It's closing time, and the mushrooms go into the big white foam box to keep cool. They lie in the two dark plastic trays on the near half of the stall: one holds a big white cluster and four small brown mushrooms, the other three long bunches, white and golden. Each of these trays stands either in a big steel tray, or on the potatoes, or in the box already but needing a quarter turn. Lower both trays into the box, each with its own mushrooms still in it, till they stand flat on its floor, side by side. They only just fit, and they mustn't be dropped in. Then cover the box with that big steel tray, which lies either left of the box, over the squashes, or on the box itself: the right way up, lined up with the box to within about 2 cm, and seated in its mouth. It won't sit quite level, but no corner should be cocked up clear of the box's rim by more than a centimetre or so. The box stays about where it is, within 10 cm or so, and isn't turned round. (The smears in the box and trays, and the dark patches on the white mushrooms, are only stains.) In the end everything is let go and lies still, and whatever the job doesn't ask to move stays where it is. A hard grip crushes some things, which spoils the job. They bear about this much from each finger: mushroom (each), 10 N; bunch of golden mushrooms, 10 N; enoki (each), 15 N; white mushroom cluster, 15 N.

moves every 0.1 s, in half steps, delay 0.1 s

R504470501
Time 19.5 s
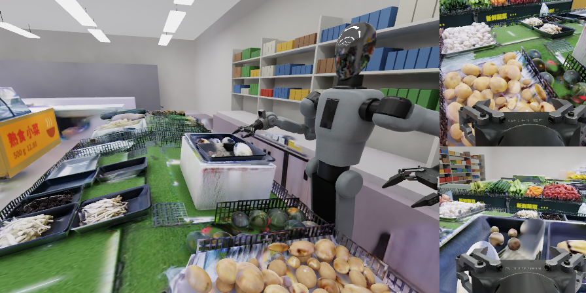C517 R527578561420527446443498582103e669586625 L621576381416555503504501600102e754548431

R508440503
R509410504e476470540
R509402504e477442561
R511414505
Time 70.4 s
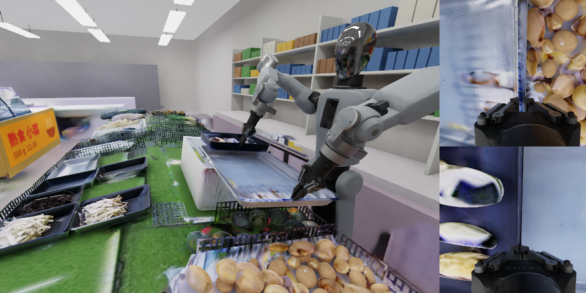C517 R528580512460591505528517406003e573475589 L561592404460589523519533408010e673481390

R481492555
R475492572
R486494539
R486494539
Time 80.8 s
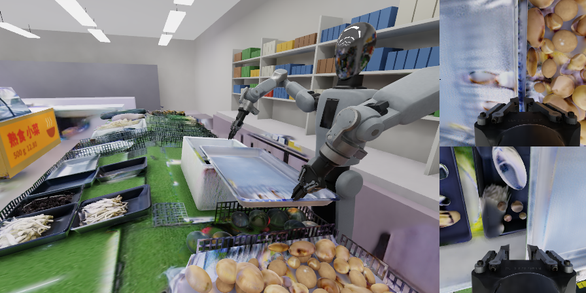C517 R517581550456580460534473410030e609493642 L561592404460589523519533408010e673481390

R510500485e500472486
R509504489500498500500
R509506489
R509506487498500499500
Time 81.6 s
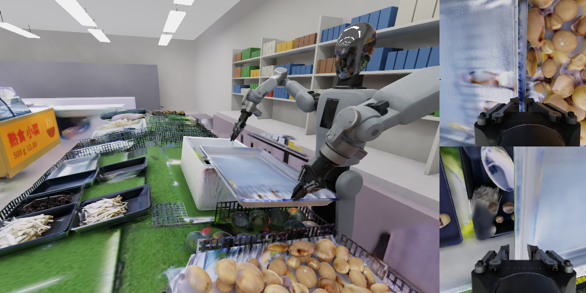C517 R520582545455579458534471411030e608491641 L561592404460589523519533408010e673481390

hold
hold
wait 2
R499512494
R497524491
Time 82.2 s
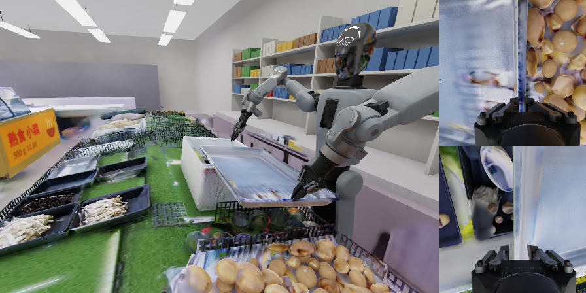C517 R520582544456579458534471411030e608489640 L561592404460589523520533408010e673481390

R497534486
R499534487
R499530490
R498524492
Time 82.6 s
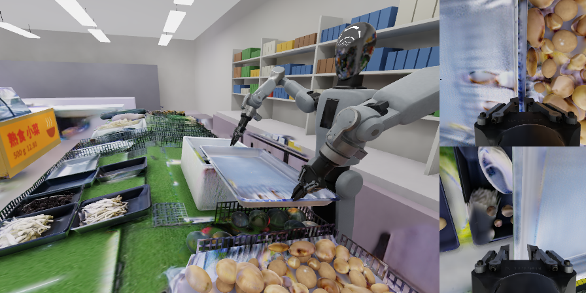C517 R520589542456579457534471411030e603490638 L561592404460589523520533408010e673481390

R498518492
R499514494
R499512494
R498512496
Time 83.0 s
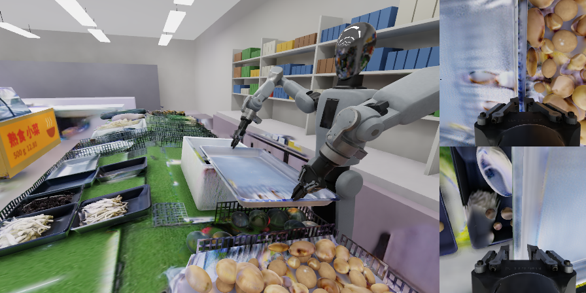C517 R520592541456579458534471411030e600490636 L561592404460589523520533408010e673481390

R498512496
R498510496
R498506496500498500469
R498500499500498500469
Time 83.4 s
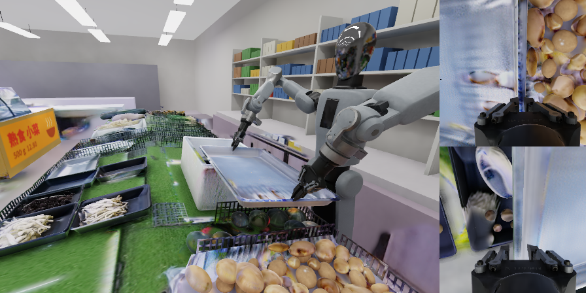C517 R520595540456579457534471411025e598490635 L561592404460589523520533408010e673481390

R497498501500500500480
R497498501500500500489
R497498501500500500489
R497500501500502500489
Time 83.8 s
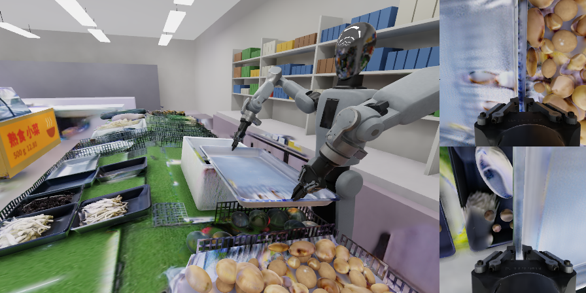C517 R520595540456579457535471411012e598490635 L561593404460589523520533408010e673481390

hold
hold
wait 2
R497492508 L501490510
R495484516500498500490 L500480519
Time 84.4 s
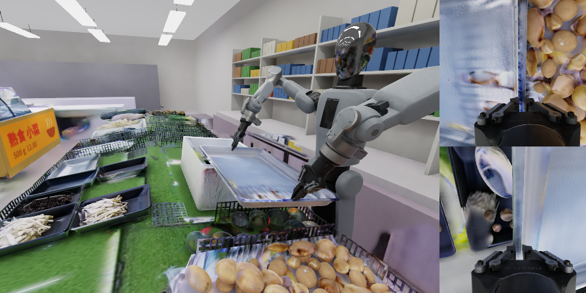C517 R520595540456579457534471411012e599490636 L561592404460589523520533408010e672480391

R485478538 L494474542498498499491e478446538
R476474556498498499490 L485474559e463434552
R475476541 L487480546
R474484543 L487492546
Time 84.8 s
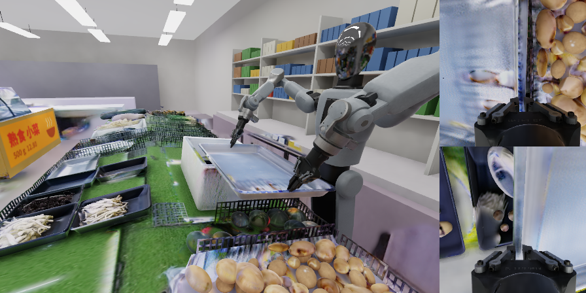C517 R518593548459580457535471411012e604493640 L560588413461589523521533408010e668472397

R474488555 L480496556
R470490564 L475496567e455466540
R470490564 L476498566e454468541
R472490565e521476497 L478498567
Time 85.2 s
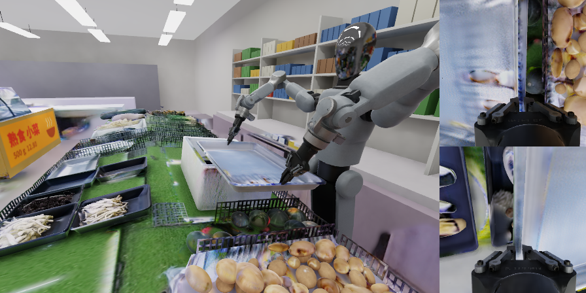C517 R513592560459580457535470411012e609496643 L556588424461589522521533408010e662467402

R473490563e515462488 L478498567
R471488567 L475498567
R471490567 L474498569
R472490565e503474488 L476498566
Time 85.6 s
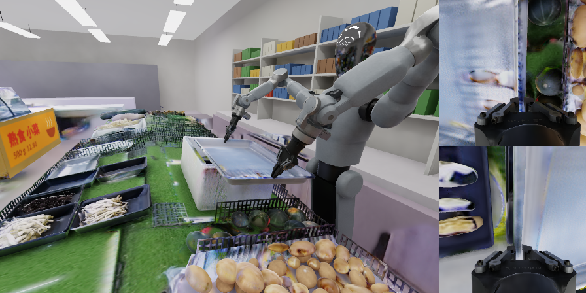C517 R509592574459580457535470411012e612492643 L551588438461589522521533408010e653463409

R472490565e498468482 L476498566
R471492567 L477498568
R472494565 L476498566
R472492565e490484489 L475496567
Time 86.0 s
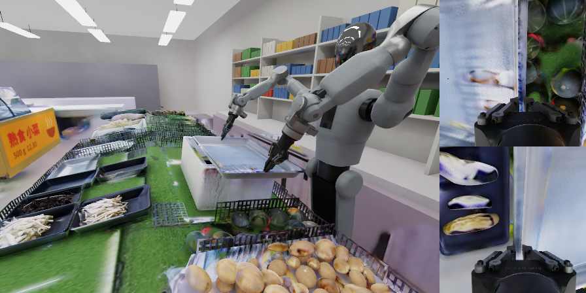C517 R504592587459580457535470411012e612488641 L547588452461589522521533408010e645461415

R471492567e485480483 L472496568
R471490567 L472494565e463504524
R472492565 L472494565e465508517
R471492567 L471494567
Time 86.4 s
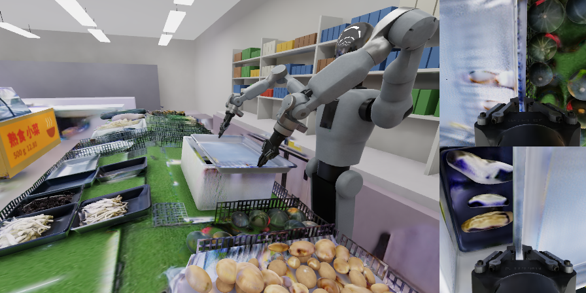C517 R500592601459580457535470411012e610487639 L543588466461589522521532408010e637461422

R471492567e477496487 L469494566
R471492567e472494484 L469494566
R470490568 L468492567e461522508
R471492567 L469492566e462530499
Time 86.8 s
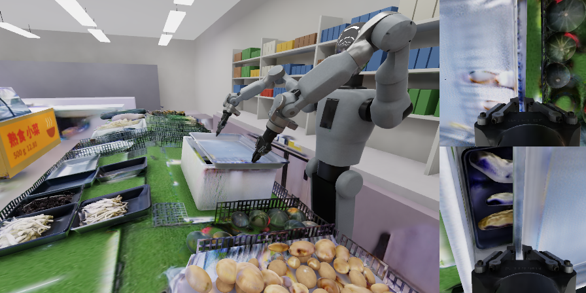C517 R496592613459580456535470411012e606487638 L539589478461590522521532408010e630461428

R479490536 L476492537
R480490530 L480492530
R481492533e478504490 L481496533
R479492539e474504488 L479496539e474528492
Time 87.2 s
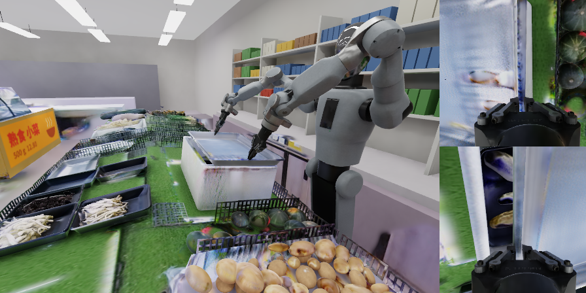C517 R492592624459580456535470411012e602491638 L536589489461590522521532408010e624466428

R483492530 L480496530e477534477
R483490522 L485494523
R485490516 L486492517
R487490513 L488494514e488520490
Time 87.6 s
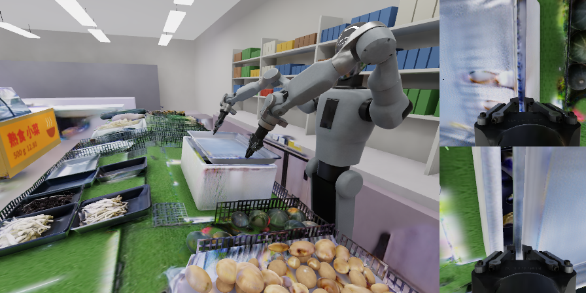C517 R490593630459580457535470411012e599492636 L534589495461589522521532408010e620470428

R486492510 L488496511e486526481
R487490508 L488494511
R487490508 L489494510
R487490508e488500492 L491494511
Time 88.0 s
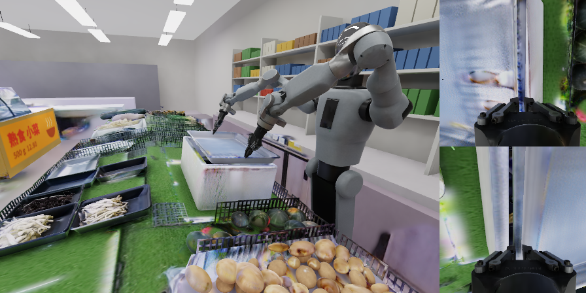C517 R489593632459580457535470411012e597493636 L533589497461589522521532408010e618473426

R489492510e487500491 L491496511e488524485
R491490506 L491496506e488528478
R492490502 L492494505
R492488497 L493492500
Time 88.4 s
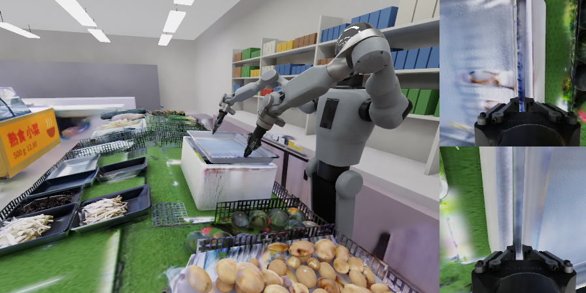C517 R489593634459580457535470411012e596493635 L533590499461590522521532408010e616476425

R492488497 L493492500
R492488497 L493492500
R492488497 L493492500
R493490496 L494494498
R495494497 L497496498
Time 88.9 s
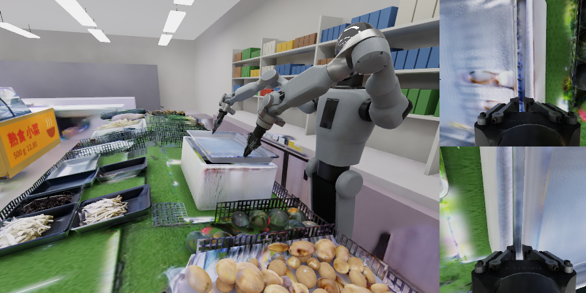C517 R488593634458580457535470411012e596493635 L532589499461589522521532408010e616477424

R497496498
hold
hold
hold
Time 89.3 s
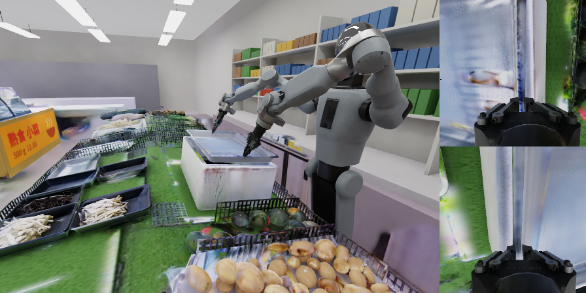C517 R488592634458580457535470411012e596493635 L532589499461589522521532408010e616477424

R498508499 L498508499
R498514499 L498516499
R501512498 L500514500
R503512499 L500514500e490524486
R500514500 L500514500e490528482
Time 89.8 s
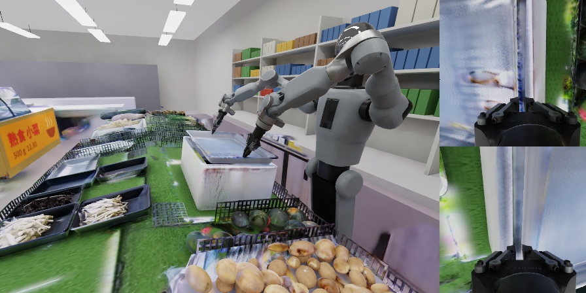C517 R487593634458579457535470411012e595494635 L531590499460589522521532408010e615478424

R501512498 L502510501
R500510500 L499508502
R500512500 L499510502
R500510500 L500510500e493520488
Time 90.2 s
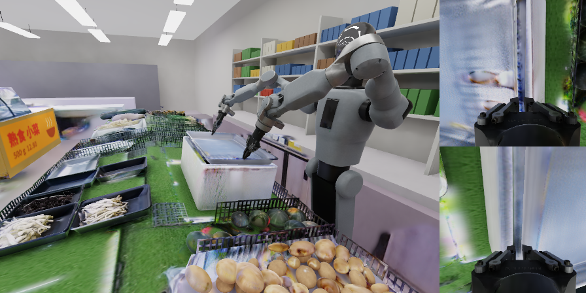C517 R487595634458580456535470411012e594495635 L531592499460589522521532408010e614481422

R502510501 L502510501e493524486
R501510498 L502512501
R501508498 L502510501
R502506497 L501506498
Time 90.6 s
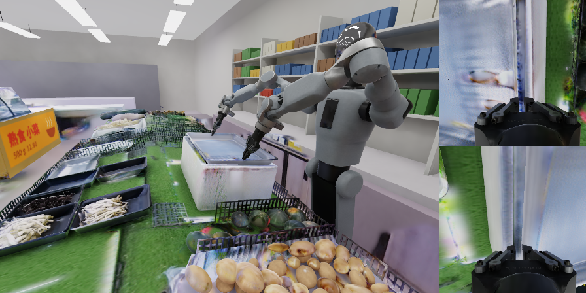C517 R487597634458580457535470411012e594496635 L531593499460589522521533408010e613484420

R502504497 L501506498
R504504498 L503506499
R504502498 L503504499
R503502499 L501504498
R501502498 L501504498
R501502498 L501504498
R501502498
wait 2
R501500498500498500521 L501502498500498500523
R501500498500498500521 L500502500500498500523
R503500499500500500517 L503502499501500498519
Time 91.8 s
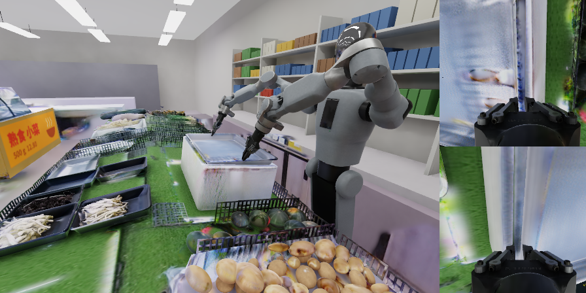C517 R487597634458579456536470411020e594496635 L530593499460589522521533408019e613484420

R504506505501500498505 L504502501501500498507
R505508508
R503506507
R502502504
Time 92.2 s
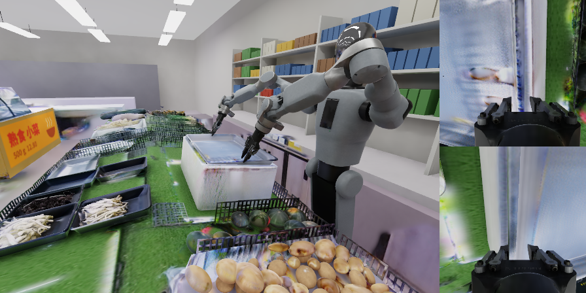C517 R487597633458579455536469412031e594496635 L531593499460589523521533408032e613484420

hold
R501478510 L505478492
R501454517 L510454485
R497438522 L511440483
R497438522 L514442485
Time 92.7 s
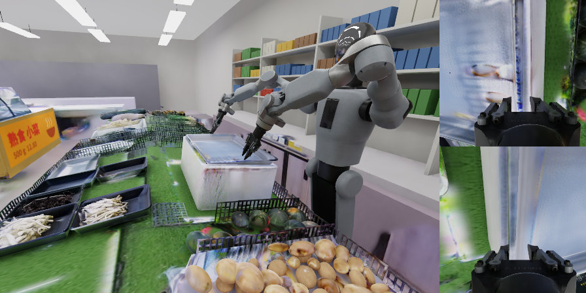C517 R487591635459579455536469412031e594494635 L532588497460589523522533408032e616482418

R497464515 L511466490
R497488508 L504490498
L504504501
L503502499
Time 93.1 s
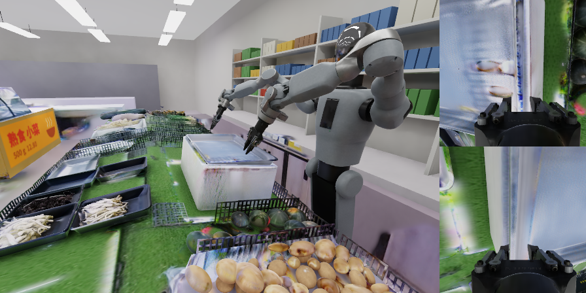C517 R486585637458579456536470412031e595492634 L533581495460589523522534408032e620479416

L503502499
L503502499
hold
hold
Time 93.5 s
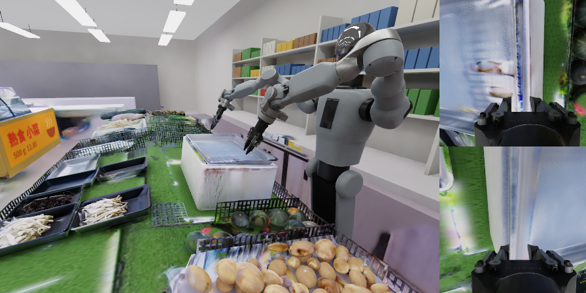C517 R487585637458579456536470412031e595492634 L533582495460589523522533408032e620479416

hold
hold
hold
hold
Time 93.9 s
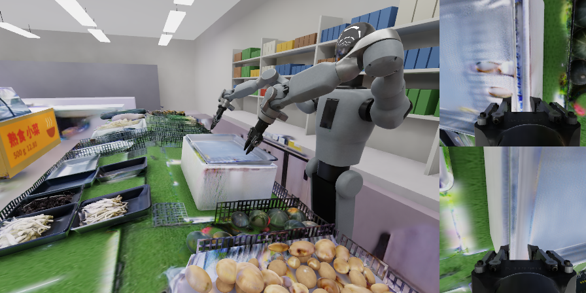C517 R487585638458579456536470412031e595492634 L533582495460589523521533408032e620479416

hold
hold
hold
hold
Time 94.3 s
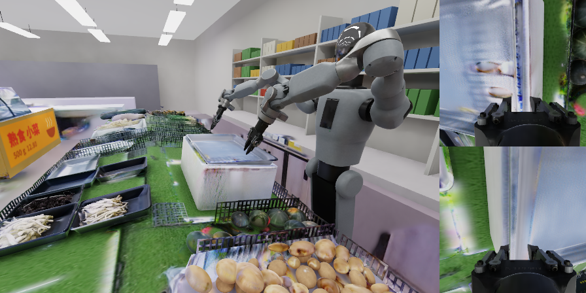C517 R487585638458579456536470412031e595492634 L533582495460589523521533408032e620479416

done
